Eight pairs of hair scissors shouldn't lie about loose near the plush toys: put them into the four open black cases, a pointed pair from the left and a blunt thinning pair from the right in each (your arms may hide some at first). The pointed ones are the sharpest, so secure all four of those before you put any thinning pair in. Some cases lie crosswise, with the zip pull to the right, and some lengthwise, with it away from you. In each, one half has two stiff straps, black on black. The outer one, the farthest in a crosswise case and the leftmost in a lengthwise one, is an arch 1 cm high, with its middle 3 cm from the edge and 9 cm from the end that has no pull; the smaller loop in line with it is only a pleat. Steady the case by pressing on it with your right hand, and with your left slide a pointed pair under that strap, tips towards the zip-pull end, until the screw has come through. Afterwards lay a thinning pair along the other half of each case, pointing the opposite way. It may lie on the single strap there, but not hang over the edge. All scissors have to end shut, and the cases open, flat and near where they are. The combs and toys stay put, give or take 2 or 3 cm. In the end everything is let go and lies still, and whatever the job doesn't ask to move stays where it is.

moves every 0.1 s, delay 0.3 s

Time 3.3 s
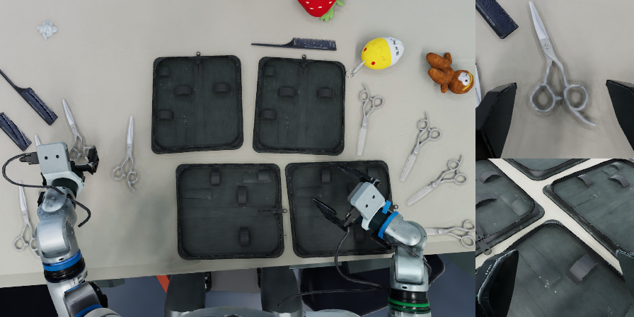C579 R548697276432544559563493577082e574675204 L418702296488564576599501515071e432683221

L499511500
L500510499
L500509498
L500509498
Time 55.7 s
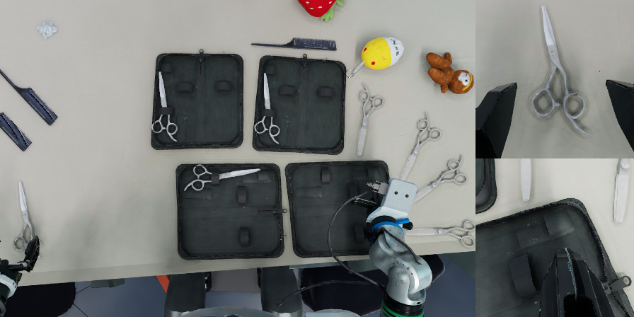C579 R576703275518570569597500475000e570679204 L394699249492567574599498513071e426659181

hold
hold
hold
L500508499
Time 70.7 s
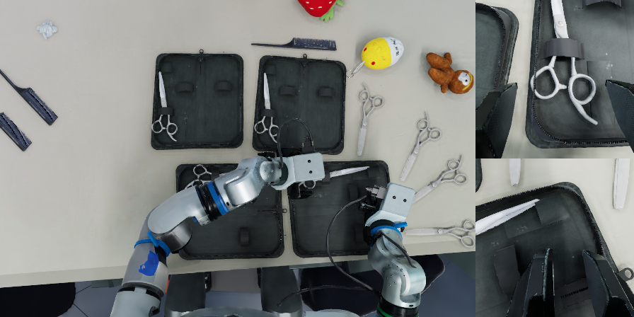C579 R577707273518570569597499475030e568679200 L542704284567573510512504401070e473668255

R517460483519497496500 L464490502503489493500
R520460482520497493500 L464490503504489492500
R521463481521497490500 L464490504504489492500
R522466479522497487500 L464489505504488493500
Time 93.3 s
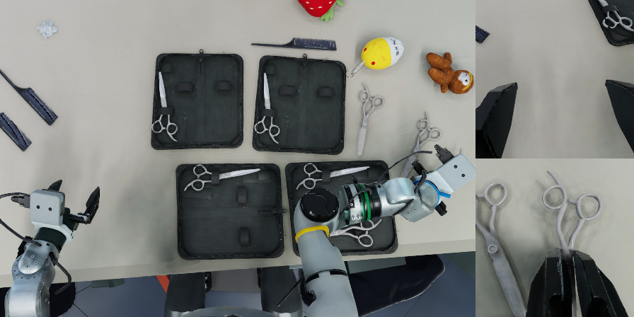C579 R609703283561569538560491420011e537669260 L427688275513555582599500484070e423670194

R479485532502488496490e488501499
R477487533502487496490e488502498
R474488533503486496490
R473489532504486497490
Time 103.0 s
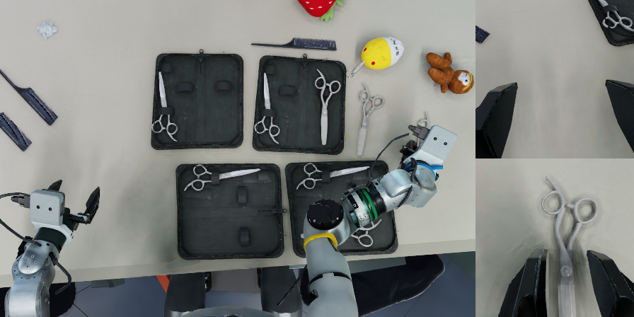C579 R603708300540568561588490453034e543675256 L427688275513555582599500484070e423670194

R497506499
R498504499
R498504499499500500466
R498504499499500500466
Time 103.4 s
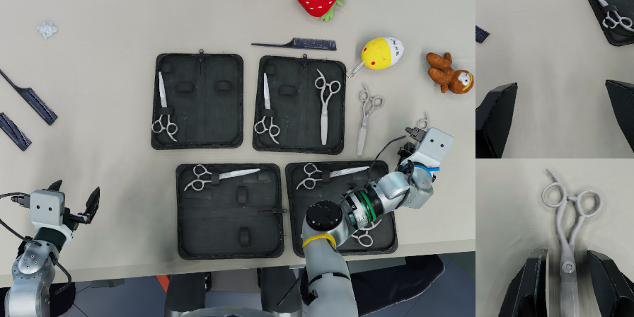C579 R603710299540568561588490453034e543676255 L427688275513555582599500484070e423670194

R497504500499499501479
R496504500499499501490
R496504500499499502490
R496504499499500502490
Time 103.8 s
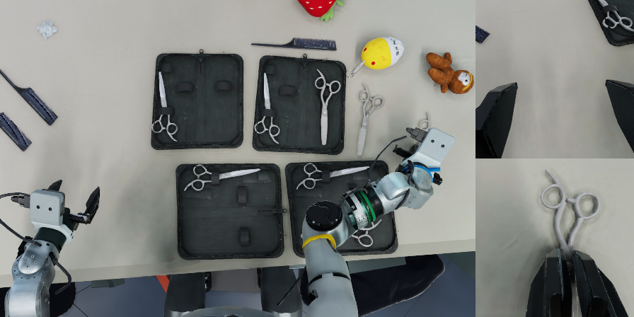C579 R603710299542568561587488453011e543676255 L427688275513555582599500484070e423670194

R497504499
R498504499
R498503500
R498503499
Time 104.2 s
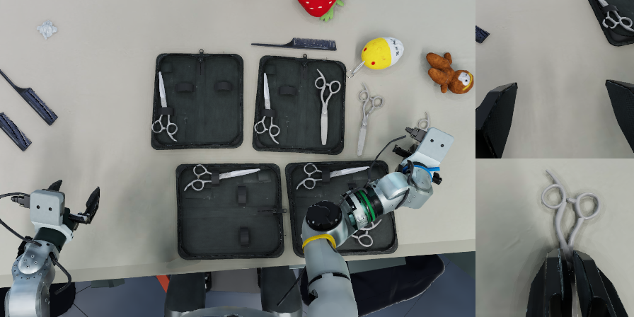C579 R603710299541568561588488453011e543676255 L427688275513555582599500484070e423670194

R498503500
R498503500
R498503500
R498502500
R498492500
R498481500
R492470503500499500490
R490461507501499497490
R482465513502498495490
R476474515502499495490
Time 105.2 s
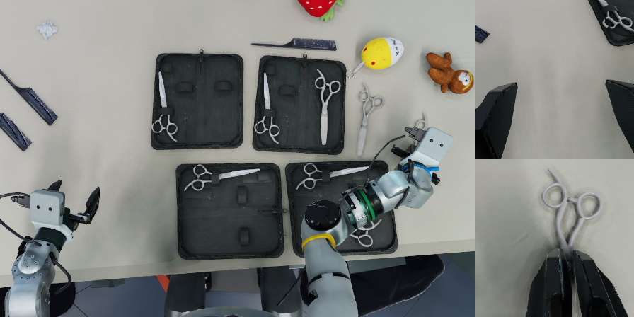C579 R600709299538571560588492454011e542676256 L427688275513555582599500484070e423670194

R471482517503498496490
R472481518503498495490
R473482518503499495490
R472482519503498495490
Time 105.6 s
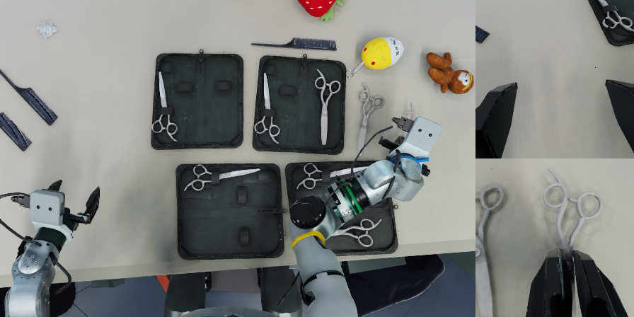C579 R592703302535571561590492457011e536674257 L427688275513555582599500484070e423670194

R472482519504498495490e480496498
R472482519504498495490e481496497
R471482521504498495490
R469484521504498496490
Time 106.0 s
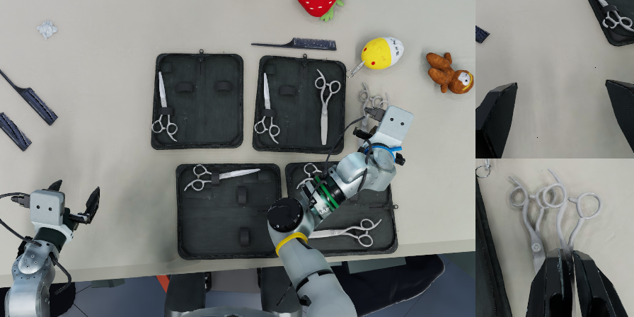C579 R577701307533571563592492461011e526672257 L427688275513555582599500484070e423670194

R468482522505497496490
R467483522505497497490
R467484521505497497490
R467484521505496497490
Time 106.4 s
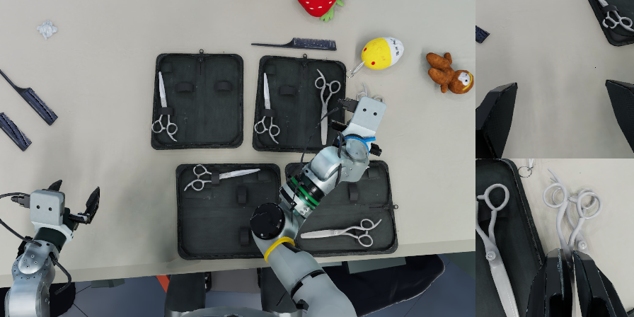C579 R567700311533570563592490463011e519671255 L427688275513555582599500484070e423670194

R465485520505495497490
R466485520505495497490
R464485519506495497490
R465485519506495497490
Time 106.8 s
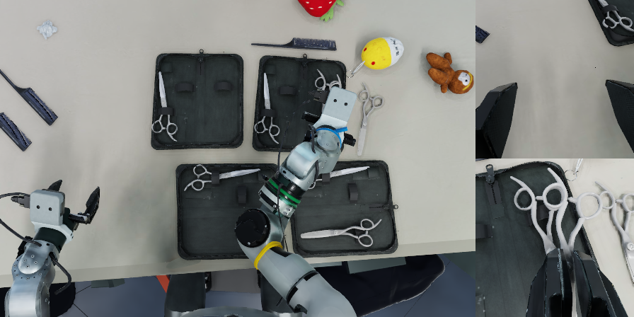C579 R552699316530569566594491468011e512668253 L427688275513555582599500484070e423670194

R464486518506495497490
R464485518506494497490
R462486516507493497490
R462486515507493497490
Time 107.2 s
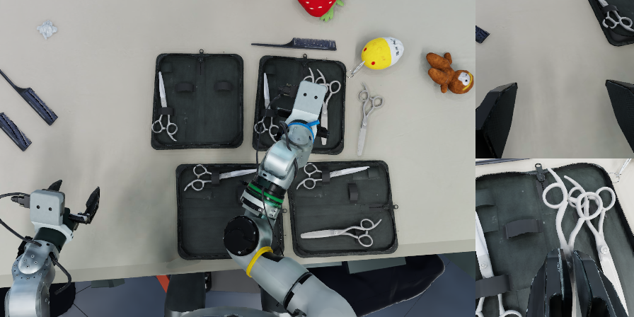C579 R538699319526568568596490474011e507666250 L427688275513555582599500484070e423670194

R462487513508493498490
R461487512508492498490e494501493
R462488510508491498490
R460487510508491498490
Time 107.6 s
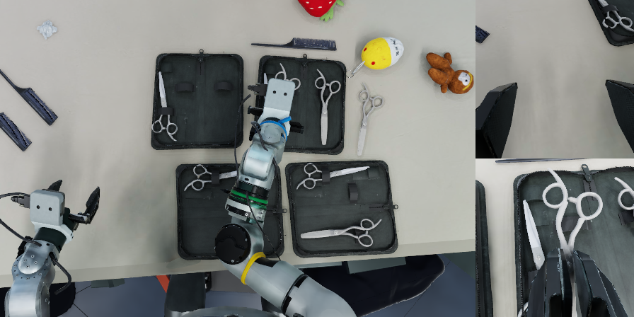C579 R525699321521567571598490481011e504665248 L427688275513555582599500484070e423670194

R461486509508491498490
R462488508508491498490
R474486509508494498490
R480490509507496498490
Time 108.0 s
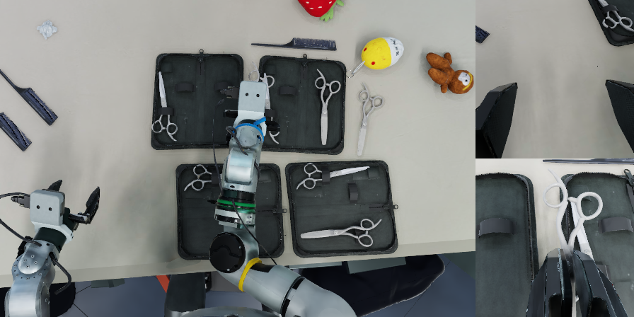C579 R510700322513565575599490492011e502666244 L427688275513555582599500484070e423670194

R481495507506496499490
R483496508506496499490
R487497507506497499490
R491494506505498499490
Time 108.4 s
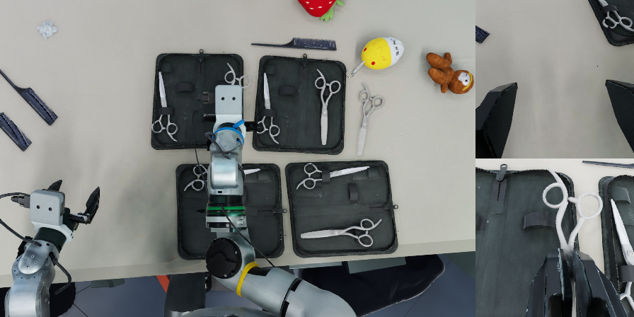C579 R500701321507563578599489500011e500666242 L427688275513555582599500484070e423670194

R498494507505501499490
R501496507505501499490
R500498506505501500490
R503498507505501499490
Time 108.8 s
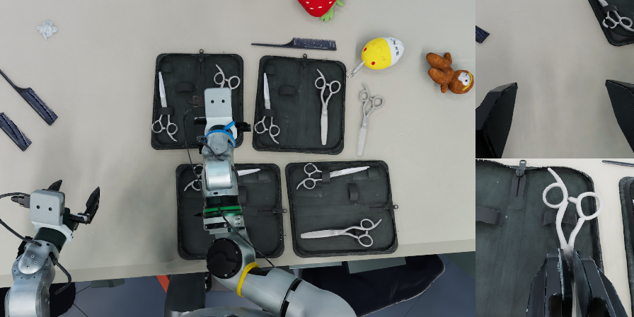C579 R496703321504562579599489504011e501666242 L427688275513555582599500484070e423670194

R503497507505501499490
R503497507504501499490
R503494507504501499490
R503493506504501500490
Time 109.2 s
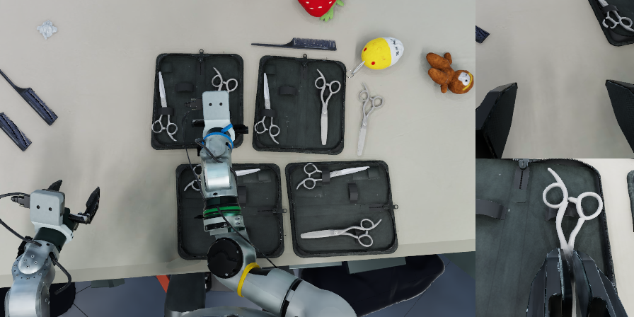C579 R494706321503562579599489504011e501667242 L427688275513555582599500484070e423670194

R503493505503501500490
R504493505503502500490
R504493505503502499490
R503493505503502499490
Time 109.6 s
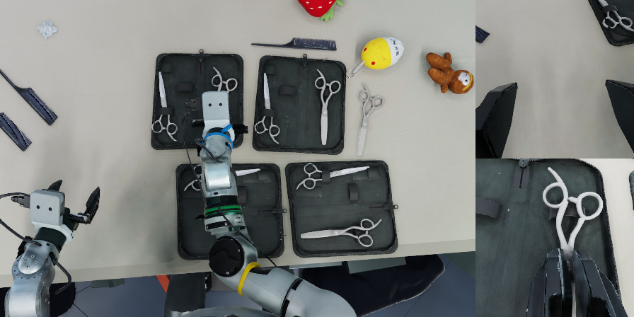C579 R494707322503561580599489505011e501668242 L427688275513555582599500484070e423670194

R503493505503501499490
R503493504
R501494504
R501495503
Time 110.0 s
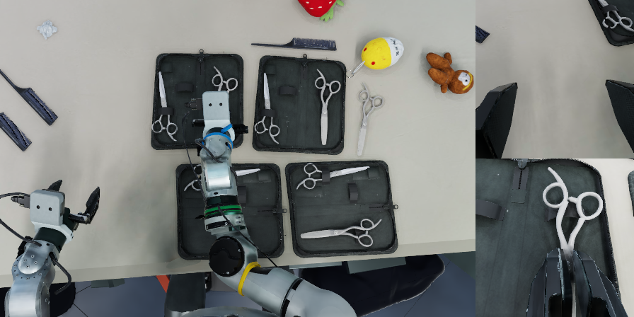C579 R495707322504560580599489504011e502668243 L427688275513555582599500484070e423670194

R498496502
R498498501
hold
hold
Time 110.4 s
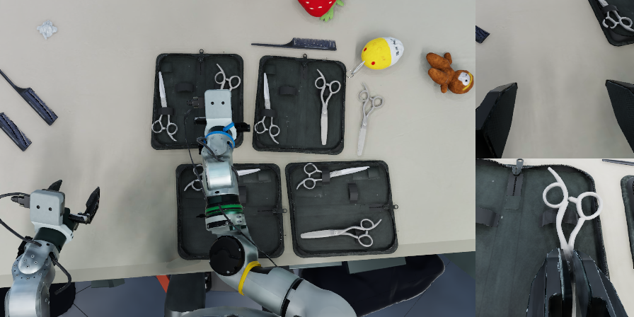C579 R496705323505559581599489502011e502668243 L427688275513555582599500484070e423670194

hold
hold
R499502500
R498504500
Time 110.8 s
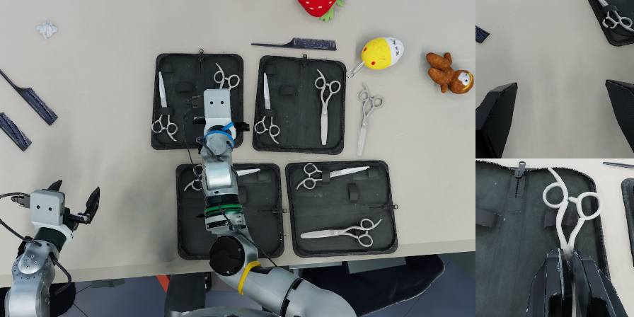C579 R495705323505558581599489503011e502667243 L427688275513555582599500484070e423670194

R498504500500500500524
R500504499499501500524
R502504498499501500519
R502504498
R502504498
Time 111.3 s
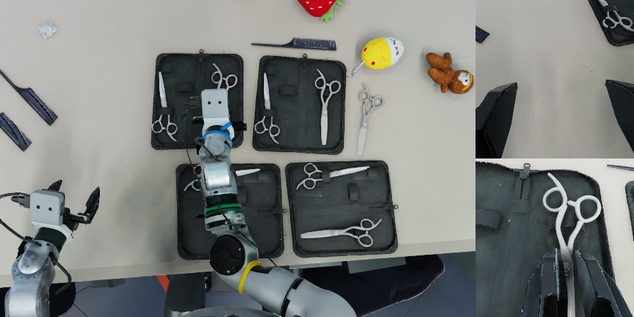C579 R494705323504557582599488504023e502667243 L427688275513555582599500484070e423670194

R502504498
R502504498
R502492499
R502480499
R512472501499501501500
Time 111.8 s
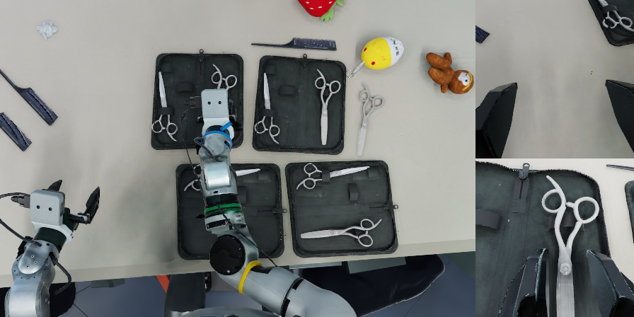C579 R494705323504557582599488503034e502667243 L427688275513555582599500484070e423670194

R518471502498500501500
R530481503497501500500
R539489505497502500500
R542495505497502500500
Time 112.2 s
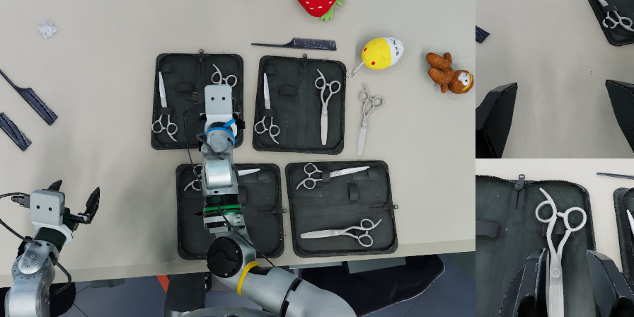C579 R496699323504559581599490502034e501666243 L427688275513555582599500484070e423670194

R542498505496502501500
R541499504496502501500
R540498503496502501500
R539498501496502501500
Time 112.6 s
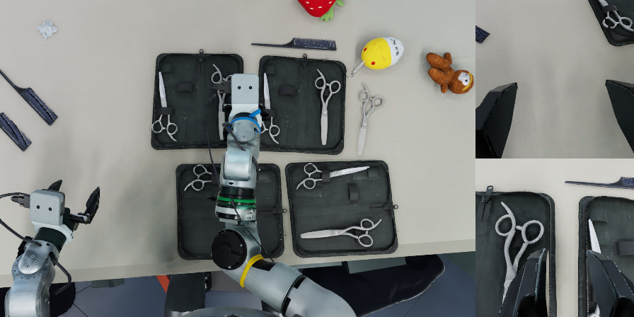C579 R508696326505561579600491500034e503665246 L427688275513555582599500484070e423670194

R540499500496502501500
R541500497495503501500
R541500496494503501500
R539501492493503502500e526503511
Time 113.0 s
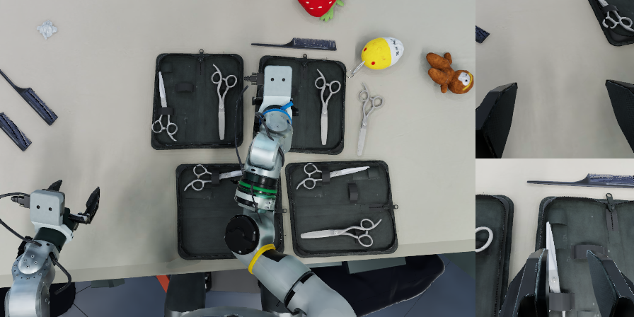C579 R522695328506565576600493498034e509666252 L427688275513555582599500484070e423670194

R538502490493503502500e527504510
R535501486493504503500
R532501485492504504500
R535503481491505503500
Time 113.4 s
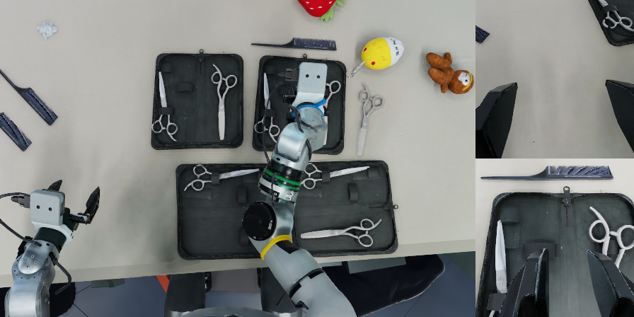C579 R537696327508570571600494494034e516666257 L427688275513555582599500484070e423670194

R537504479491505503500
R536505480491505503500
R535505482492505503500
R523504488494503502500
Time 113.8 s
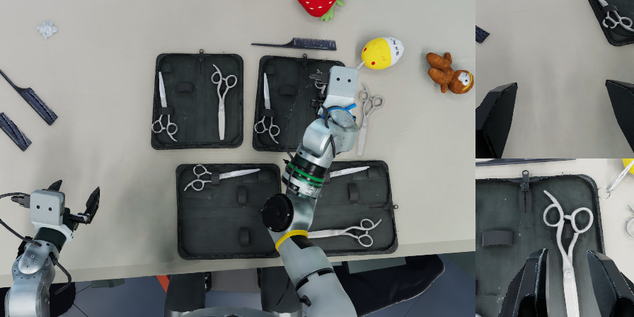C579 R552697322509577563599498489034e526667260 L427688275513555582599500484070e423670194

R520505491496502502500
R519505493497502501500
R522506493497502501500
R517505495498502502500
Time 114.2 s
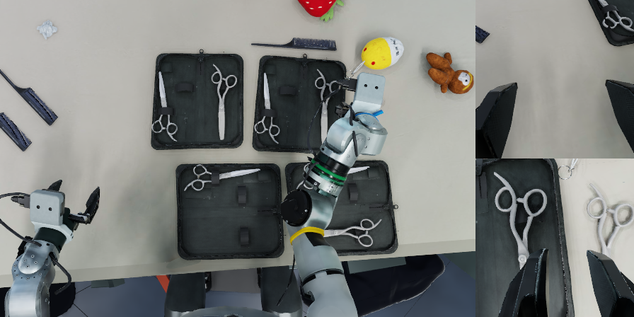C579 R562698317510582556599499484034e533667261 L427688275513555582599500484070e423670194

R511503497
R508503498
R508503498499501501500
R511503498
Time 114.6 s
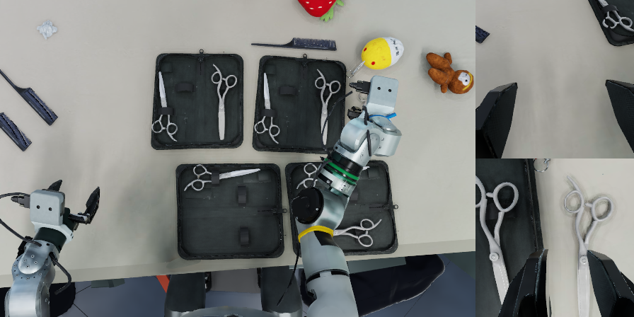C579 R569699316511584553598498482034e538666262 L427688275513555582599500484070e423670194

R510503498
R510501499
R510501499
R508501499
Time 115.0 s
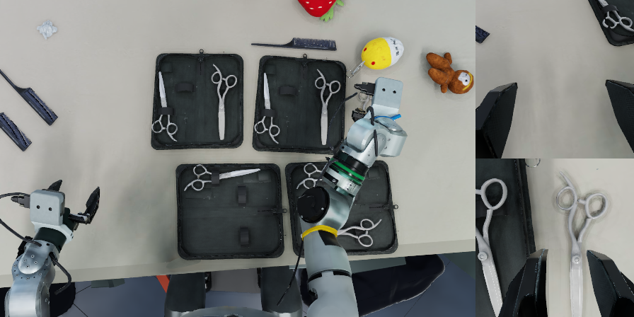C579 R571701315510585551598499482034e540666262 L427688275513555582599500484070e423670194

R505501499
R503500499
R503500499
R503500499
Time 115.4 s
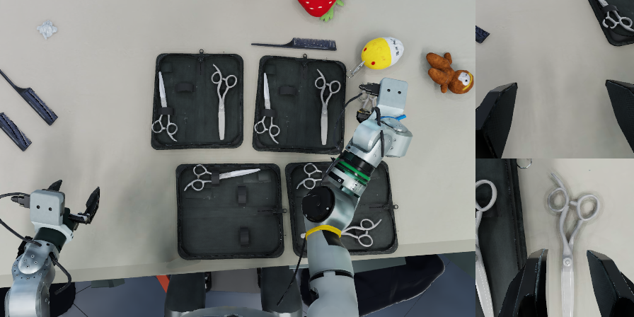C579 R573701315510585552598500482034e542666262 L427688275513555582599500484070e423670194

R503500499
R502500499
hold
hold
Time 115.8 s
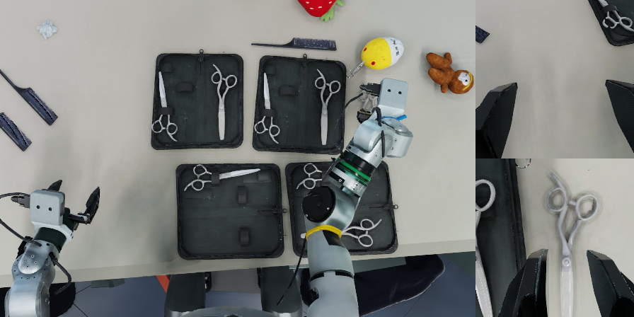C579 R574701315510585552598500482034e542666262 L427688275513555582599500484070e423670194

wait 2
R501506501499501500500
R500513501
R498513502
R497511502
R496512501
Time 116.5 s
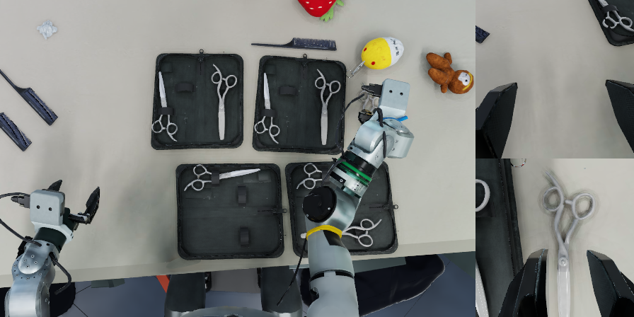C579 R575703314510585551598500481034e542666261 L427688275513555582599500484070e423670194

R496512501
R496509502
R495509501
R496509500
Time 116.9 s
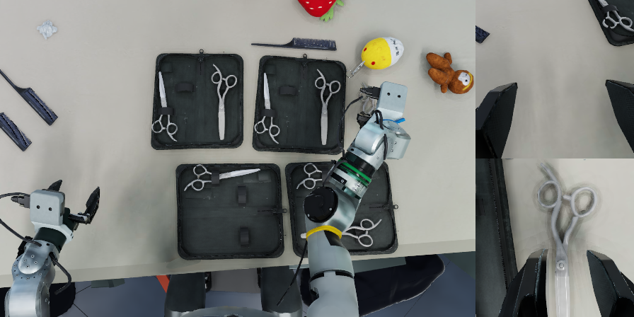C579 R575706315511585551598499480034e542666261 L427688275513555582599500484070e423670194

R496509499
R496509499
R496506499
R497504499
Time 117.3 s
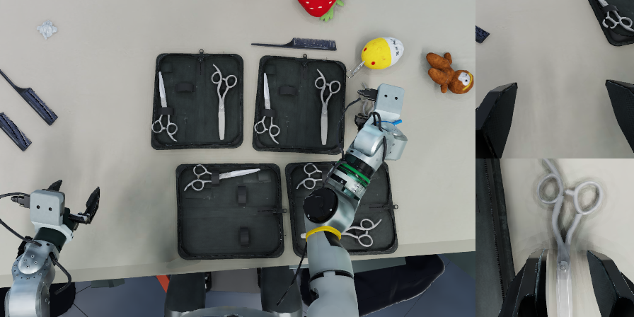C579 R575709315511585551598500480034e542667261 L427688275513555582599500484070e423670194

R496504499499500501466
R496504499499500501466
R495504499499500502480
R495505499499499502490
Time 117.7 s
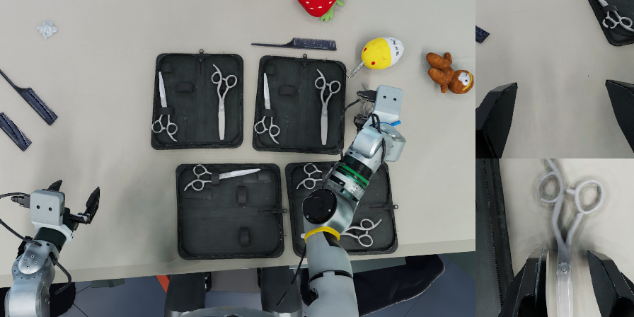C579 R575710315511585552598499480027e542668260 L427688275513555582599500484070e423670194

R495504499499499502490
R495504499499499502490
R495504499
R495504499
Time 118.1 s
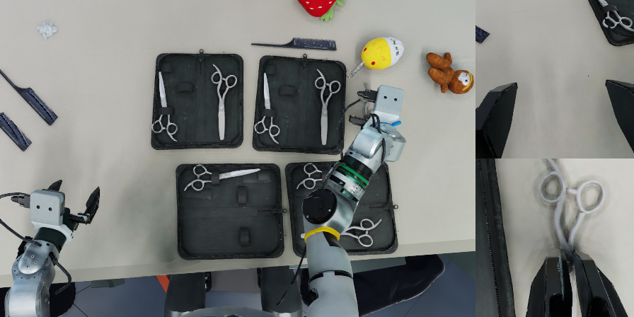C579 R575710315512585552598498480011e542668260 L427688275513555582599500484070e423670194

R495504499
R496504499
R496504499
R496504499
R496504499
R496504499
R496493499
R496482499
R504471495500498498490
R517460494503498493490
R530462489505495489490
R535471484504495488490
R527480488503495490490
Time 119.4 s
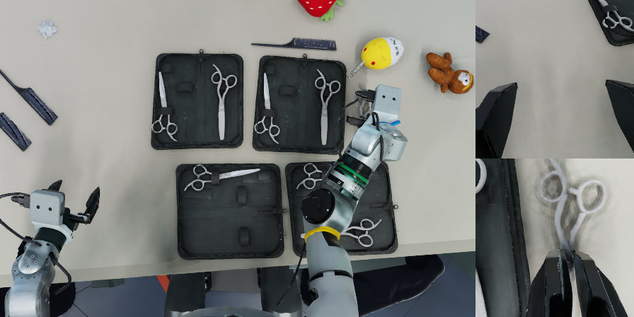C579 R573706313506586551598503483011e542668260 L427688275513555582599500484070e423670194

R523482492504495491490
R522485492504496492490
R524486490504496492490
R520486493504496493490
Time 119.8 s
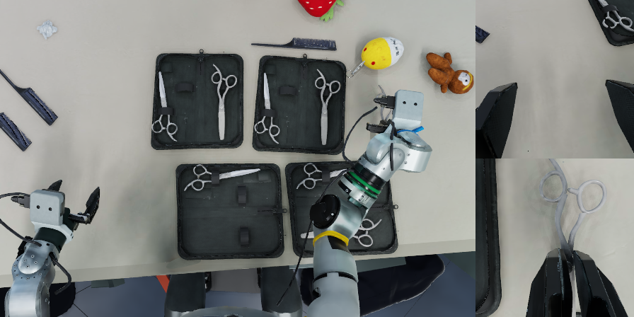C579 R581699309510584554599496488011e546670258 L427688275513555582599500484070e423670194

R516488496503497494490
R513489497503498495490
R513490496502499495490e511502493
R514490495502499495490e512502492
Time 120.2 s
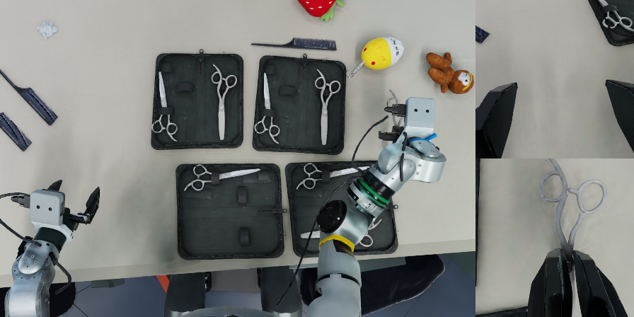C579 R587697306512582556599490493011e550673255 L427688275513555582599500484070e423670194

R513489496503499495490
R511490498503498495490
R511490497503499495490
R510491498502500496490
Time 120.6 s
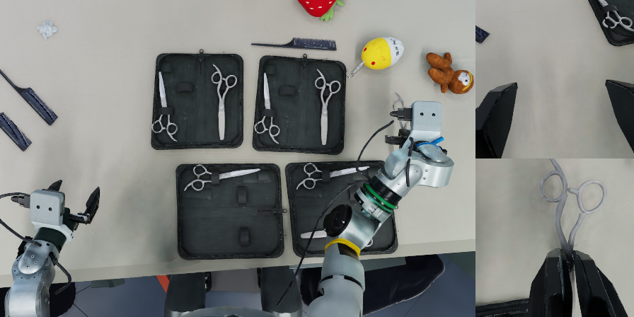C579 R590697304513581557599488495011e553674254 L427688275513555582599500484070e423670194

R508492499502500497490
R507492499502501497490
R507493499
R507493499501501497490
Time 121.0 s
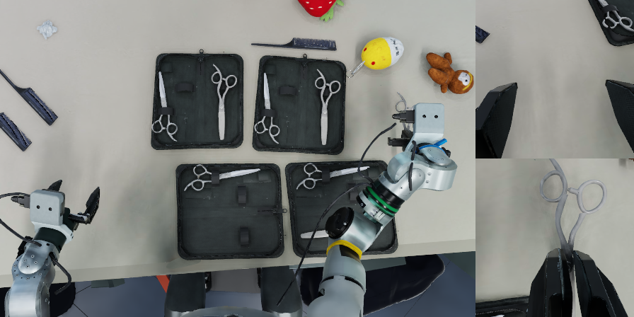C579 R591696304513580559599486497011e554674253 L427688275513555582599500484070e423670194

R505496500
R503497500
R502498500
R501498500
